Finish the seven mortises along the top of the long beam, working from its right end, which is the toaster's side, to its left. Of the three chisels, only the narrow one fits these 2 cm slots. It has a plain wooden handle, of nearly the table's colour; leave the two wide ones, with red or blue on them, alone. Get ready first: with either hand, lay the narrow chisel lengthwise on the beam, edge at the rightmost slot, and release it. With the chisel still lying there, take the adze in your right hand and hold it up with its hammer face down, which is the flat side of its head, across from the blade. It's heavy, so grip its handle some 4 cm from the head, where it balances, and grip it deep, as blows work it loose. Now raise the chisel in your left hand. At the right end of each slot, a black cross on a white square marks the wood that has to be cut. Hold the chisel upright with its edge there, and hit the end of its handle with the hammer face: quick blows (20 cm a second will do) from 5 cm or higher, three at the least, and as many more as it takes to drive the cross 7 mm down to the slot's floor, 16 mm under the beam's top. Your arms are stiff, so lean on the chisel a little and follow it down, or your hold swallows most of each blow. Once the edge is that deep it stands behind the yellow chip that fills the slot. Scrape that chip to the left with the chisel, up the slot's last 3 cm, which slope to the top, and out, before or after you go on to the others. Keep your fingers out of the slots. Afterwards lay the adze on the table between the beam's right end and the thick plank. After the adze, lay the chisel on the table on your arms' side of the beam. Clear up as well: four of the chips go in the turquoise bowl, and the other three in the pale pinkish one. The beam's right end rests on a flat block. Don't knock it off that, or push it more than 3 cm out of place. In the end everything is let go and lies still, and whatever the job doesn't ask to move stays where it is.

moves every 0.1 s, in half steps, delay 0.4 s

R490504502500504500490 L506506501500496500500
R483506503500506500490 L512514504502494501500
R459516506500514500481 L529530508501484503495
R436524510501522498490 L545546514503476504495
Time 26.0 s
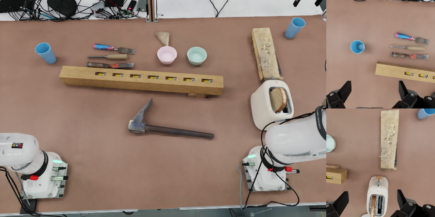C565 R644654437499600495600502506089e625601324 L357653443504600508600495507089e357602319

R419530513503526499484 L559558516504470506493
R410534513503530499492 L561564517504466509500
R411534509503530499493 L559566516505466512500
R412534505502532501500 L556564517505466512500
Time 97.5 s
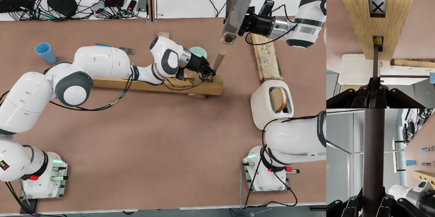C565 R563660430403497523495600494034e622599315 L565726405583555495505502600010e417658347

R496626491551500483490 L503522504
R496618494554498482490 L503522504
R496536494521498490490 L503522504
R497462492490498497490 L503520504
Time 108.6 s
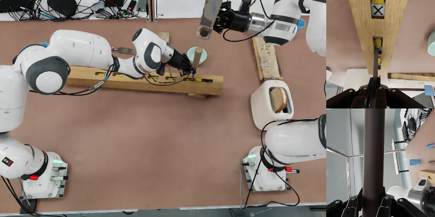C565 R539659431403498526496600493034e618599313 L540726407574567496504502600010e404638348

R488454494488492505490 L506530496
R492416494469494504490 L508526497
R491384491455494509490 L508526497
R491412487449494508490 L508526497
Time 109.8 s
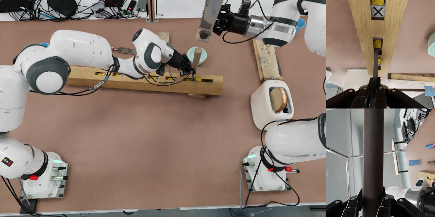C565 R539662431403498526496600493034e618599314 L539727407574567496504502600010e404638348

R488466494491492500490 L508522497
R490420493470494503490 L509518496
R490376488454494506490 L509518496
R488390483449492508490 L509518496
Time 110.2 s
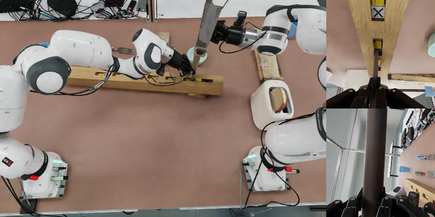C565 R539676431403498526502599515035e618600322 L539727407574567496504502600010e404638348

R489424477447492507490 L509518496
R488472476462490501490 L509518496
R488510478477492497490 L509518496
R488530483488492494490 L509518496
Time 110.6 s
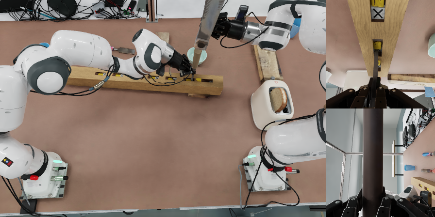C565 R539666433404497526497600501034e618600319 L539727407574567496504502600010e404638348

R491534487492492494490 L509518496
R490528488494492495490 L509518496
R489522490494492495490 L509518496
R490516493496494496490 L509518496
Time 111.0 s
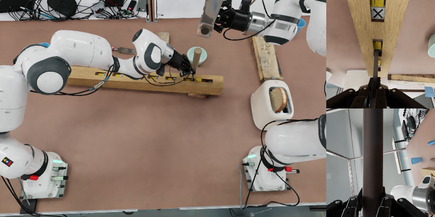C565 R539656432404497526492599485034e618598311 L539727407574567496504502600010e404638348

R492510498497496496490 L509518496
R495504502 L509518496
R496500504 L509518496
R499496506 L509518496
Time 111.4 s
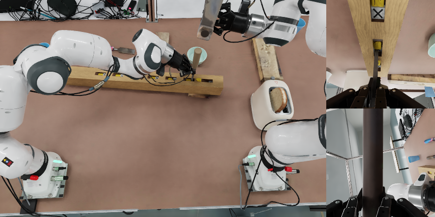C565 R539659430403499525494598482034e618598311 L539727407574567496504502600010e404638348

R499496506 L509518496
R500496504 L509518496
L509518496
L509518496
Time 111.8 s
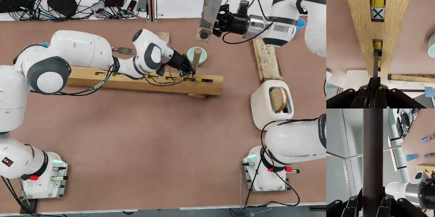C565 R538660429403500523496598481034e618599312 L539727407574567496504502600010e404638348

L509518496
L509518496
R498502499 L509518496499502493491
R496500500 L511518496499502488491
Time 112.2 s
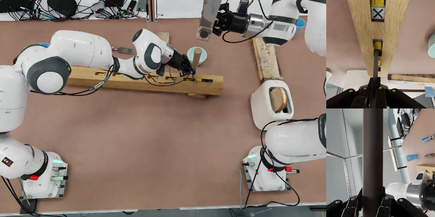C565 R538659430403500523496598481034e618599312 L539727407574567496504502600010e404638349

R488500501 L511516496498502481491
R480500503 L511516496497500479491
R473498504 L504506500499500479491
R470496507 L501498503501502485491
R467494508 L489494504503502490490
R469494509 L479492505504500493490
R470492511 L468488506504500493490
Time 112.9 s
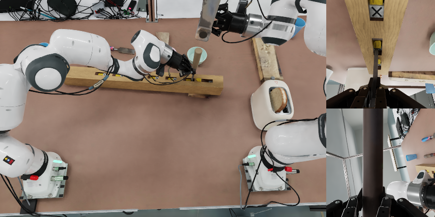C565 R537660430403501523497598481034e618599313 L540727407577563494506502600010e402640351

R471490512499504506490 L458486508502498492490
R470488514499504506490 L449480508501498494490
R471488517501506507490 L445474506
R471488517501506507490 L445468503
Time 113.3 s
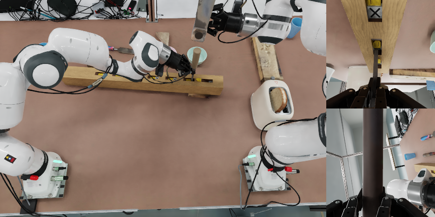C565 R532660430402503521499598481034e617599314 L539727407579561493507501600010e399640353

R470488516501506507490 L446462500
R470490516501506507490 L445466497
R470490516501506507490 L444468496
R470490516502506505490 L449474494
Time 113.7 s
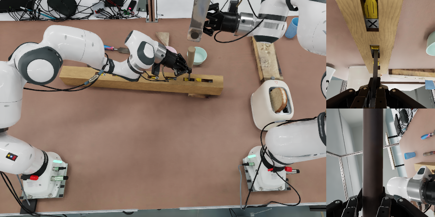C565 R528660430402503520499598481034e616599315 L534727409580560493507502600010e395639355

R470490516502506505490 L454478494
R470490516502506505490 L465466494
R470490516502506505490 L474452494
R470490516502506505490 L470442498506498501490
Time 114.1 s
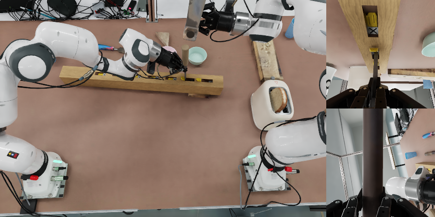C565 R524660430402503520499598481034e616599317 L528725410580560493507502600010e391636355

R470490516501506507490 L464434500507498504491
R472490515501506507490 L456450502507496508491
R477490515502506505490 L452470502505496512491
R481492515502508505490 L453486501505496512491
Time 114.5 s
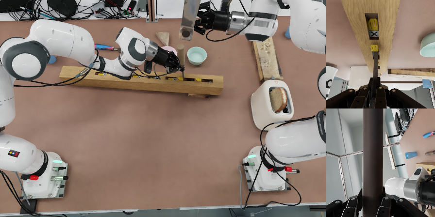C565 R519660431402503520499598480034e615600318 L525724410580560494507501600010e389633354

R487492513504508506490 L462494499504498509491
R491490513504508506490 L476496495504498506491
R494492512504506506490 L488498494
R494492512504506504490 L492498494501498503491
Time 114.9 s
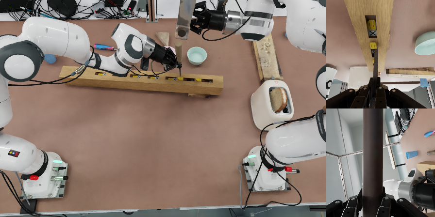C565 R516660432402503520499598480034e614600319 L520720411578563496506499600010e387628351

R494492512504506504490 L496498496
R495492511504506504490 L496500498501498503491
R495492511504506504490 L497498501
R495494509504506504490 L501494503
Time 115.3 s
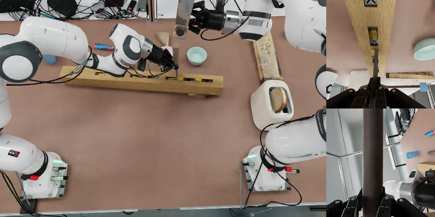C565 R515660432402503520498598480034e614600320 L517722411576565496506499600010e387627350

R496496507504506504490 L501490503
R497498505 L503486504
L503486504
L503486504
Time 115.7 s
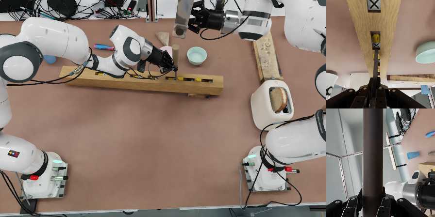C565 R514659433402502521497598480034e614600320 L516724410575566496506500600010e387627350

L503486504
L502486505
L502486505
L503486504
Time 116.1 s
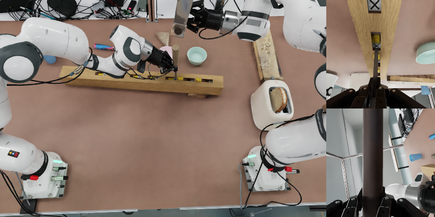C565 R513659434403500523495598481034e614600321 L516725410574567496506500600010e387627350

L502488501
L503492499
hold
hold
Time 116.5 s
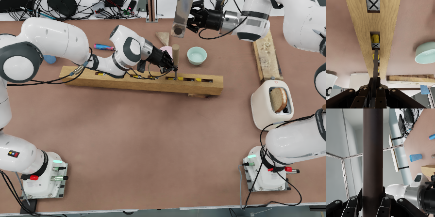C565 R513659434403500523495598482034e614600321 L516724410575567497505499600010e387627350

hold
hold
L500502500500500509491
L499500502501500516491
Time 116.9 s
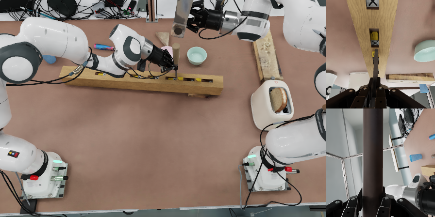C565 R513659434403500523495598482034e614600321 L517722410575566497505498600010e387626349

L499500502501500516491
L501494503502500510491
L499492502
L496496503
L493500505
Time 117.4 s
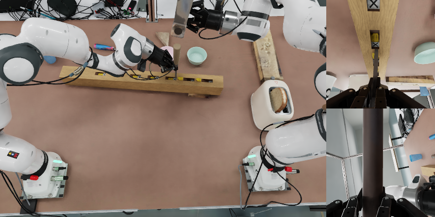C565 R513659434403500523495598482034e614600321 L517723410572569498504498600010e388626348

L493504505
L496502503
hold
L503496499
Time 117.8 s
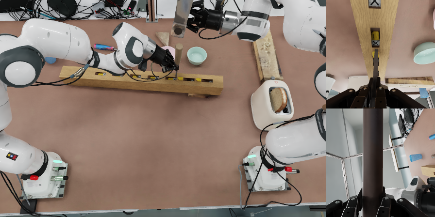C565 R513659434403500523495598482034e614600321 L517722410570571499504497600010e390625346

L503496499
L503498499
hold
hold
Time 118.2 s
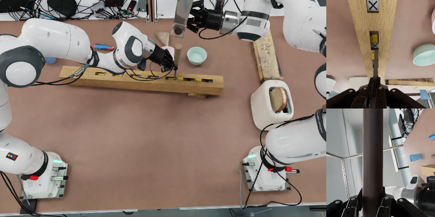C565 R513659434403500523495598482034e614600321 L516723410570572498505498600010e390625346

hold
L498510499497500501491
L499518497
L497524496496500503491
L500530496
L501534494495500502491
L501536494
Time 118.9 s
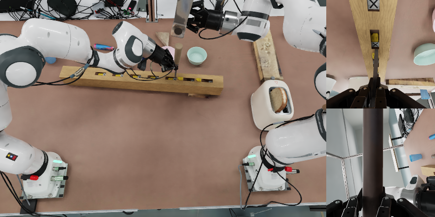C565 R513659434403500523495598482034e614600321 L516723410569572498505498600010e390624346

L502532496
L502530496
L502530496497500501491
L502534496
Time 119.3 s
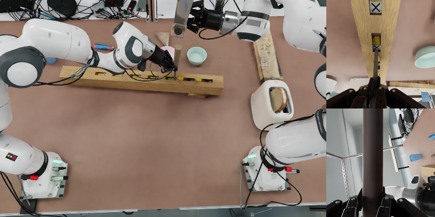C565 R513659434403500523495598482034e614600321 L516725410569573497505500600010e390625346

L502534496
L502534496
L502534496
L502534496
L502534496
L502534496
L502534496
L502534496
L502534496
R502500496 L502534496
R505502491 L502534496
R505530491515500496490 L502534496
R504560493533498492490 L502534496
R503584495546498489490 L502534496
R500602500551498488490 L502534496
R497608505550498490490 L502534496
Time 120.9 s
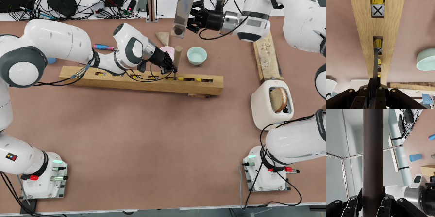C565 R514659433403500523496598482034e614600321 L516726409568573496505501600010e391626347

R495610509552498490490 L502534496
R493532510519498498490 L502534496
R494458508488498505490 L502532496e504518515
R495418506467498503490 L503532495e504518515
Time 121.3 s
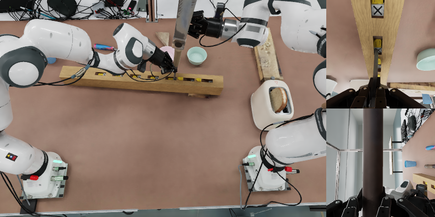C565 R515669431403501524503600505034e614601323 L516726409568573496505501600010e391626347

R496380504454498506490 L503532495
R495400497447496507490 L503532495
R495438493445496506490 L503532495
R494514490477494497490 L503532495
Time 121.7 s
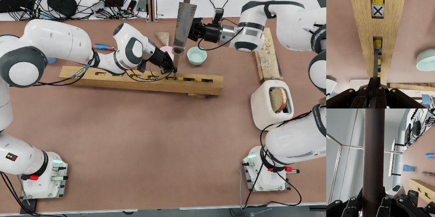C565 R515673432403498524501599513034e614602327 L516726409568573496505501600010e391626347

R493576492508496488490 L503532495
R495618497531496482490 L503532495
R496634500544496480490 L503532495
R493630505549496482490 L503532495
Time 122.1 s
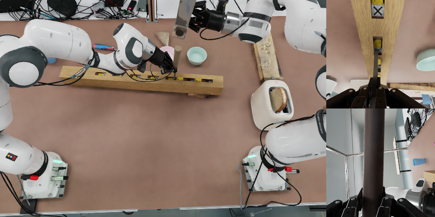C565 R515657433403496525493599490034e614600320 L516726409568573496505501600010e391626347

R490620506552494486490 L503532495
R490534506520494497490 L503532495
R493458505489496504490 L502530496
R495422506468498502490 L503528495
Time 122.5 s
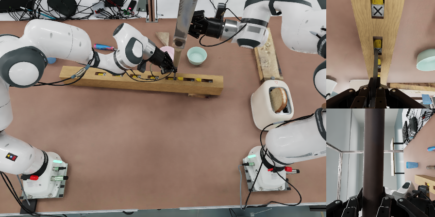C565 R516669432403500525501600505034e614601323 L516726409568573496505501600010e391626347

R495390502454496506490 L503528495
R493414496447496507490 L503528495
R492456489445494506490 L503528495
R492528489477494497490 L503528495
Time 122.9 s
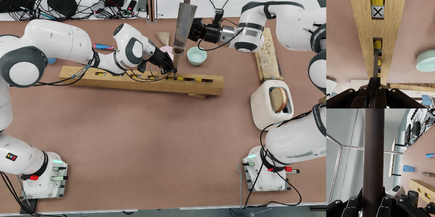C565 R515674433403498524501599513034e614602328 L515727409568573496504502600010e391626347

R491584491508494488490 L503528495
R494620495531496482490 L503528495
R492634498543496481490 L503528495
R490630502549494482490 L503528495
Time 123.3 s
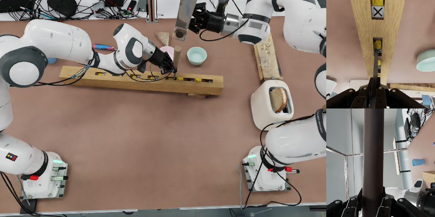C565 R515659433403496525493599490034e614600321 L515727409568573496505502600010e391626347

R487620503552494486490 L503528495
R487536503521494495490 L503528495
R491472504492496498490 L504524496
R494426504469496500490 L504518496
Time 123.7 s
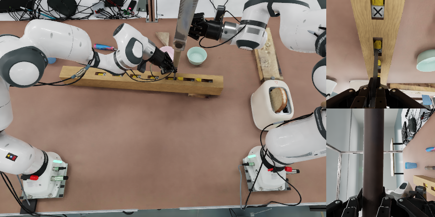C565 R516672432403500526501600505034e614601325 L515727409568573496505501600010e391626347

R494382499453496503490 L504518493
R492394494448494505490 L503518495
R491426487446494504490 L503518495
R490472484462492501490 L503518495
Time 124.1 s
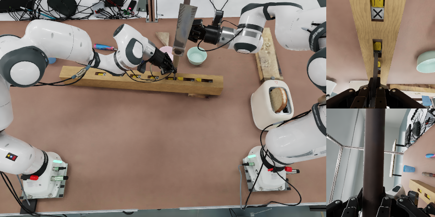C565 R515675433403497525500599513034e614603329 L515728409568573496504502600010e391626348

R491510487476494495490 L503518495
R493530492486494493490 L503518495
R494534495491494491490 L503518495
R493528496493494492490 L503518495
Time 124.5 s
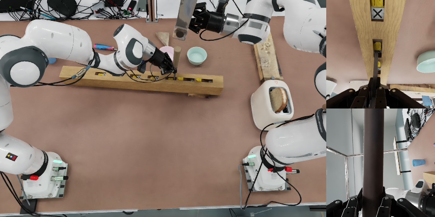C565 R515658434403496526493599490034e614600321 L515728409568573496505502600010e391626348

R492520498495494493490 L503518495
R493514501496496494490 L503518495
R493508505 L503518495
R495504506 L503518495
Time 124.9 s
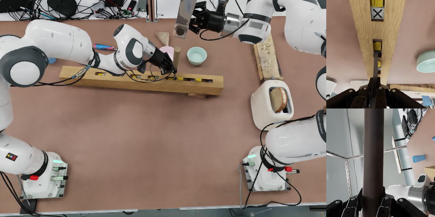C565 R515658432403497525492598483034e614600319 L515728409568573496505502600010e391626348

R495498509 L503518495
R498496508 L503518495
R499496506 L503518495
L503518495
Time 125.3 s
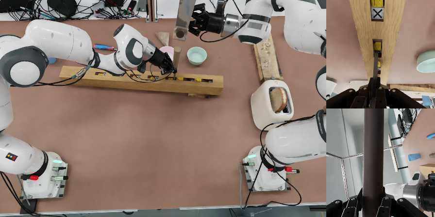C565 R515661431403500523496598481034e614600319 L515728409568573496505502600010e391626348

L503518495
L503518495
L503518495
R498502499 L505518494498500490491
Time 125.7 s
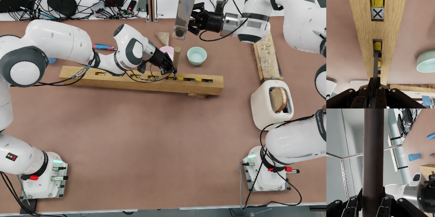C565 R514660432403500523496598481034e614600320 L515728409568573496505502600010e391626348

R496500498 L505518494498500481491
R487500500 L507518495497500471491
R479500501 L505516494496500464490
R473498504 L502510496498502472490
R468498506 L496504498501502480490
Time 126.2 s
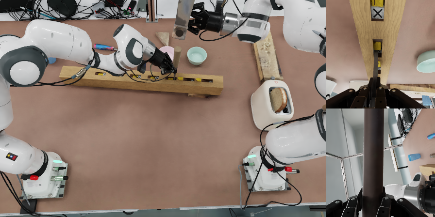C565 R514661433403500523496598481034e614600320 L516728409569572496505502600010e390627349

R467498508 L490496502504502488490
R464498509 L483488503505502494490
R465496511 L471488503504502496490
R465496511 L457486505
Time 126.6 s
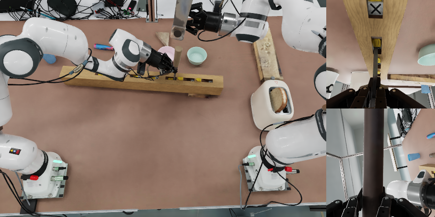C565 R512661432403501523497598481034e614600321 L516728410578562494506503600010e384631355

R465494511 L446482504
R465494511500504504490 L441476501
R464492513499504506490 L438468498
R464492513499504506490 L440462494
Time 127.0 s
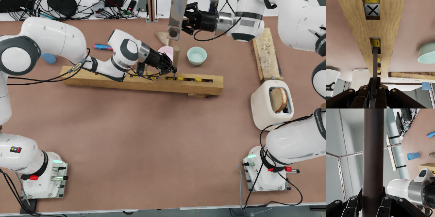C565 R507661432402502521498598481034e613601323 L515728410580560493508502600010e381632357

R463492515499506506490 L439462492
R463492515499506506490 L439462492
R464490513501506507490 L440468490
R464490513501506507490 L440476490
